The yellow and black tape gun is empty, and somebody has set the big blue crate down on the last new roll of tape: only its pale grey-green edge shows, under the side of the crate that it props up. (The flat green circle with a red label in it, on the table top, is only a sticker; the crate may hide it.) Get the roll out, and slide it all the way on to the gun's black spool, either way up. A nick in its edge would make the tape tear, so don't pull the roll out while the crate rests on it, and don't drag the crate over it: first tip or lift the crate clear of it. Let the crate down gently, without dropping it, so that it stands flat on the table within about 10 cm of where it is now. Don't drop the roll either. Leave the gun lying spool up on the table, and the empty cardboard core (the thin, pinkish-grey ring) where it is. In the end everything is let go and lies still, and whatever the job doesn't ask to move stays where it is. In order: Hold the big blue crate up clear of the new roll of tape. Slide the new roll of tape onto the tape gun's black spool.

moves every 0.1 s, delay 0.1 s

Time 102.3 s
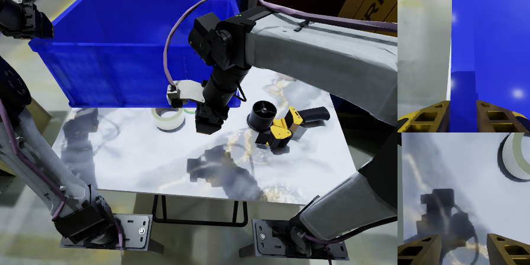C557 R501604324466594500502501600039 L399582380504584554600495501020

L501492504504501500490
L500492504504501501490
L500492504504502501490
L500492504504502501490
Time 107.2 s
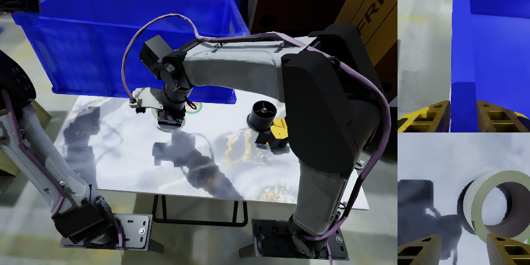C557 R477619340468593520500479598039 L399567382503579561600496501021

R488501513504501502500 L496528502491500498490
R489499512504501502500 L498523500492500499490
R491498510504501502500 L499515497494501501490
R492497509503501502500 L500506496496501502490
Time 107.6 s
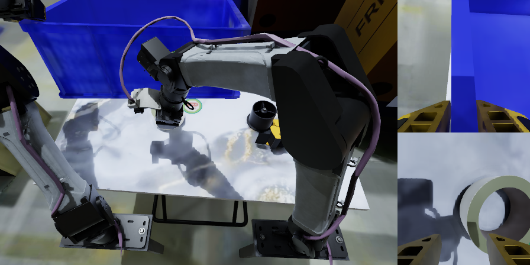C557 R475621341468592521500478597039 L398573384505583556600492502021

R493497508503501502500 L499502497498501503490
R494497508503501501500 L499502496498501503490
R494497508503501501500 L499502497498501502490
R495497506 L499502497498501502490
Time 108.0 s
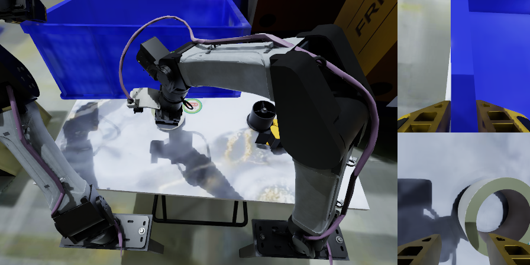C557 R475620342468592522500477597038 L398574384505583556600492502021

R497498504 L500502497498501502490
R499499502 L500502497
R499500501 L499502497
L500502497
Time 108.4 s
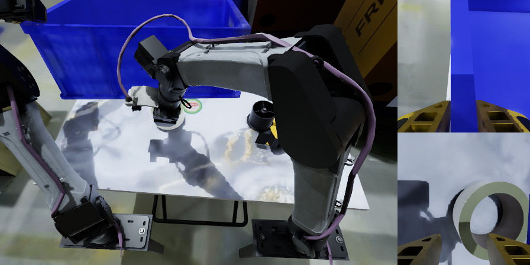C557 R474620343467591524501475597038 L398574384505583555600493502021

L500501497
L500501497
L500501497
L500501497
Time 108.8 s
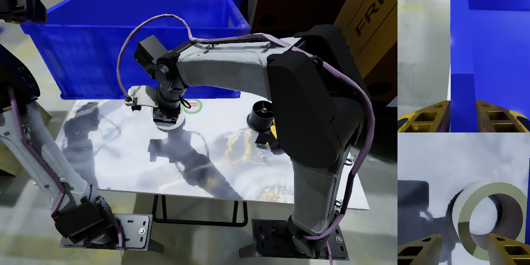C557 R474620343467591524501475597038 L398574384504583555600494502021

L500501498
L500501498
L500501498
L500500498
L500500498
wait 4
R501508501
R501516503
R502523505
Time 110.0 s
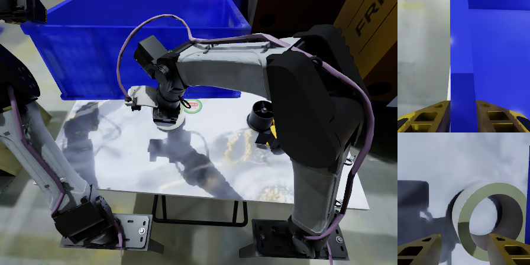C557 R473620344467591524501474597038 L398574383504584554600494502021

R504529505
R506529503
R505526502
R505519503
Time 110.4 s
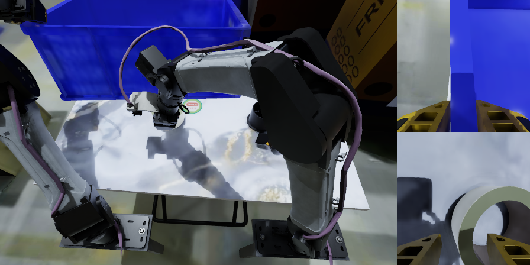C557 R472627344467591524501475597038 L398574383504584554600494502021

R505515503
R506511499497499500491
R507510493495499500491
R507509486490499500491
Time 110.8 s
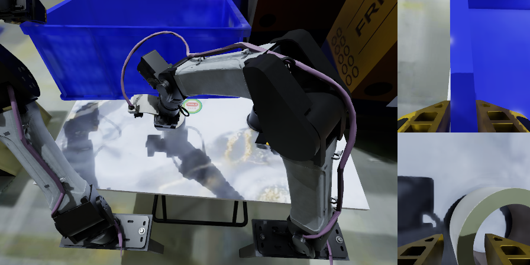C557 R472630345466591525501474597032 L398574383504584554600494502021

R507508481486499500495
R508508477483499499495
R508507474480500499500
R508508473479500498500
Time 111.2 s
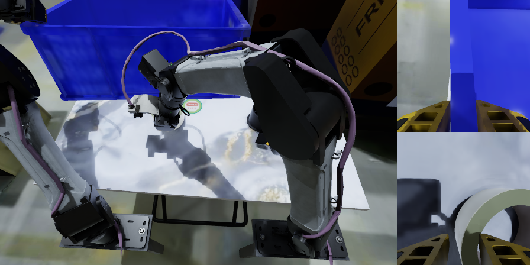C557 R472629343465592518501481598025 L398574383504584554600494502021

R509508474479500498500
R509508479483500498476
R510508482487500498476
R510509483490500497487
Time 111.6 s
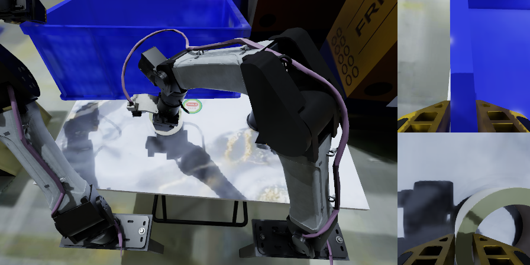C557 R471629340464593508501492600014 L398574383504584554600494502021

R509509484490500498487
R509509485490500498487
R513502476491500498490
R517495468492500497490
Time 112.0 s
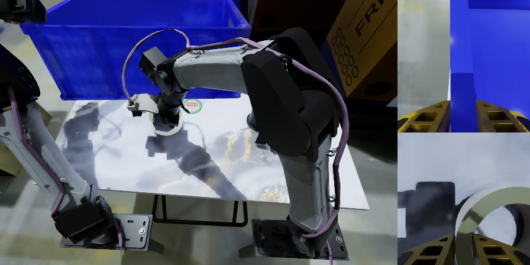C557 R471629340463593507501493600014 L398574383504584554600494502021

R525484465493499497490
R532472466495500497490
R538456475497500498490
R541443486
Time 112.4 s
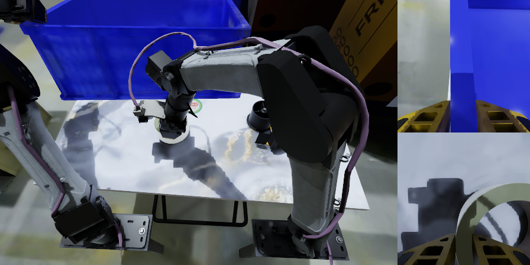C557 R479627331467594498502503600013 L398574383504584554600494502021

R544435496504499503490
R550436500505499503490
R550450500505497502490
R547462498505496502490
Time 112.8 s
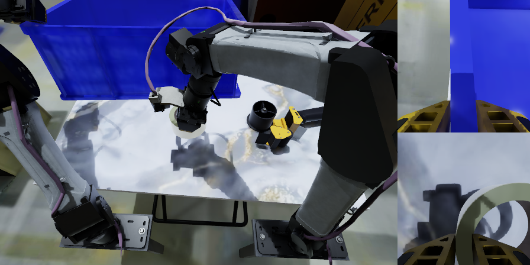C557 R493612328468595497505505600013 L398574383504584554600494502021

R543471498505495502490
R544479498505495501490
R545484497505495501490
R546486498506494501490
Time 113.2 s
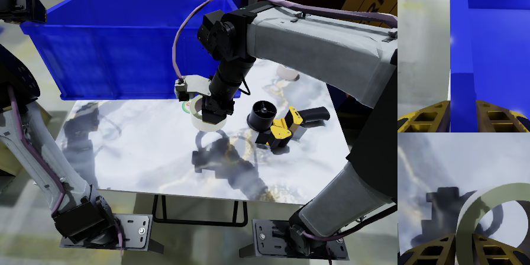C557 R507605329468595497506505600013 L398574383504584554600494502021

R533487498506494501490
R533487498506494502490
R535488499506494502490
R542488498506494501490
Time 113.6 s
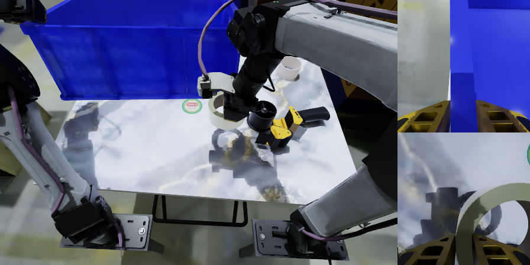C557 R519604329468595498505504600013 L398574383504584554600494502021

R533488499506495501490
R531490501506494501490
R534492503506494501490
R536493505506494501490
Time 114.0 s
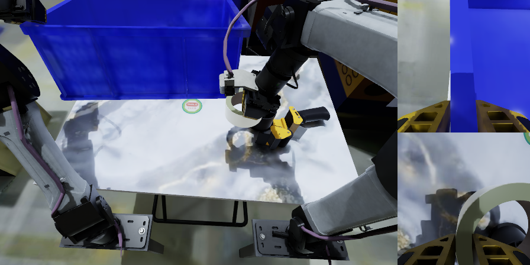C557 R531603331467595498506504600013 L398574383504584554600494502021

R540496511506495500490
R534499514505494500490
R527501515505493500490
R521503516505494500490
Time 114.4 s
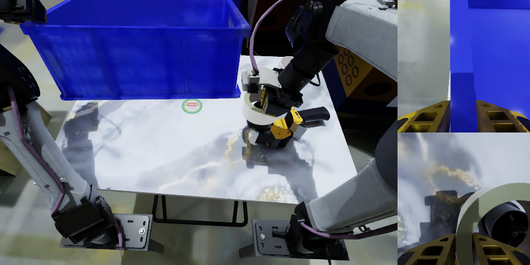C557 R543604334467594499506503600013 L398574383504584554600494502021

R516503515506494500490
R513502515506495500490
R511501515507495500490
R507501514507496500490
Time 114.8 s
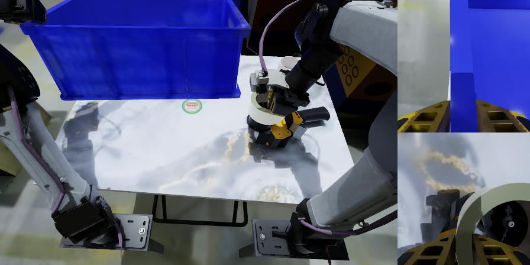C557 R549608336467594497504505600013 L398574383504584554600494502021

R505500512507497500490
R503501511507497500490
R504502510506497500490
R504504508505498500490
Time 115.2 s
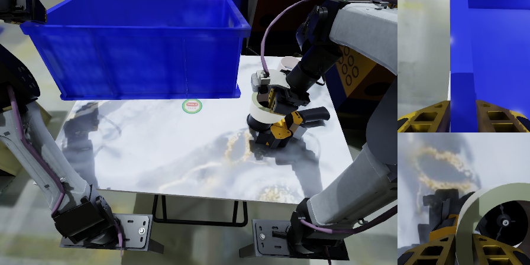C557 R550610338467594498503503600013 L398574383504584554600494502021

R504505506504498500490
R503503504504498500490
R502501503504498500490
R502500502504498500490
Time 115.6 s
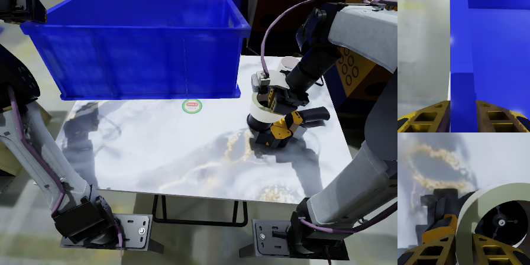C557 R550611340467594499503502600013 L398574383504584554600494502021

R502499502504498500490
R502499501503498500490
R502498501503498500490
R501498501503498500490
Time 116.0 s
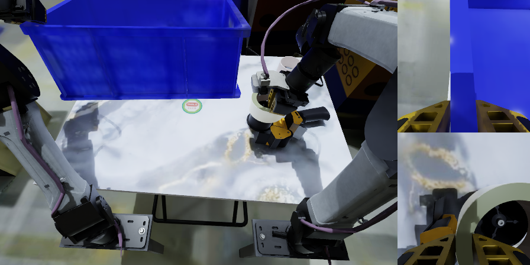C557 R550612340467594500502501600013 L398574383504584554600494502021

R500498501
R500497501
R500497501
R500497501
